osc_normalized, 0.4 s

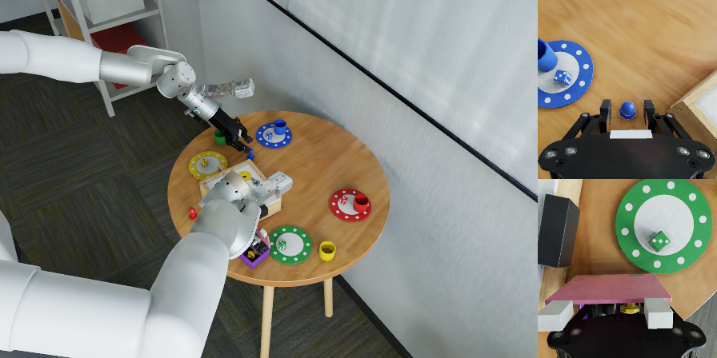R 498 -127 31, 29 6 -96, 24 -97 1, 22. L 629 154 64, 53 -37 -77, -57 -82 0, 32. Camera 223 -614 911, 35 56 -75, 86 -51 2

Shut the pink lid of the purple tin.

[-0.036, -0.005, 0.218, -0.003, 0.005, 0.000, 0.40, 0.000, 0.000, 0.000, 0.000, 0.000, 0.000, 0.03]
